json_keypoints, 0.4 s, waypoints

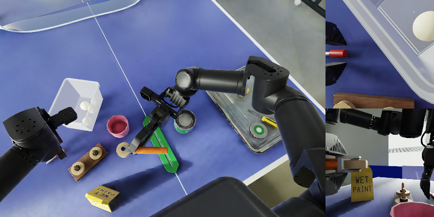R 318 28 134, -44 90 -1, 1 -1 -100, 33. L 478 307 17, -6 24 -97, -97 -26 -1, 33. Camera 145 5 756, 39 -20 -90, -45 -89 0
{"right": {"points": [370.8, -79.7, 135.0, 318.0, 28.3, 160.1, 318.3, 27.9, 107.2]}, "left": {"points": [484.4, 278.2, 133.6, 451.8, 300.0, 17.1, 503.3, 313.9, 17.5]}}

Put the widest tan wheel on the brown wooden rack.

{"right": {"points": [371.8, -79.0, 134.6, 318.1, 28.3, 144.2, 318.1, 28.2, 124.2]}, "left": {"points": [480.5, 269.3, 183.6, 429.4, 286.3, 67.2, 516.6, 309.7, 67.4]}}
